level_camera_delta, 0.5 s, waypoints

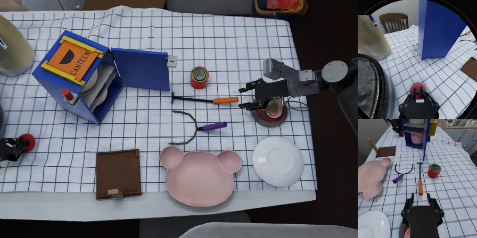R 197 799 388, -77 63 7, 10 0 100, 44. L -466 831 258, 34 71 62, 87 0 -49, 15. Camera 856, 0 93 37, 100 0 0

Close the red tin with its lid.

R500499501500500500499 L504459498500500499494
